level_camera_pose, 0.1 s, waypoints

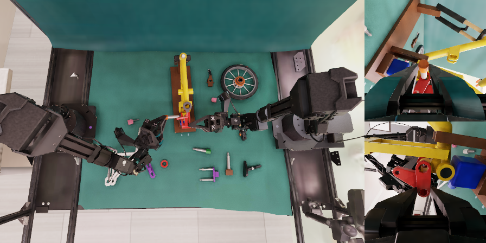R 45 682 140, -100 -1 -7, -2 99 15, 19. L -58 677 163, 44 27 86, -2 -95 31, 15. Camera 793, 2 97 22, 100 -2 0
R511670285400499493498599515019 L486669291544527586498405531015

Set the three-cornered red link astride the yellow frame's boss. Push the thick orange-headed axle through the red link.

R511671285400500493499599515000 L485669291544526586498405531000
